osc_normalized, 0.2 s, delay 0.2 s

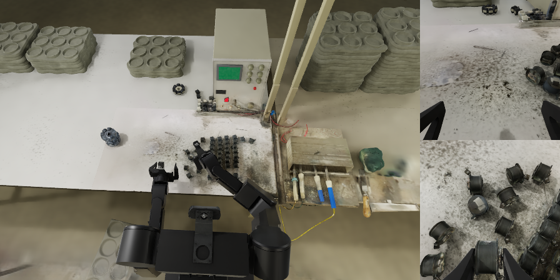R 492 56 95, 49 33 -81, 57 -82 1, 27. L 453 233 93, 95 1 -32, 0 -100 -2, 99. Camera -95 -35 1268, 51 3 -86, 3 -100 -1

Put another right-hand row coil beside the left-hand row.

[0.028, 0.021, -0.137, 0.003, -0.001, 0.009, 0.76, 0.000, 0.000, 0.000, 0.000, 0.000, 0.000, -0.98]
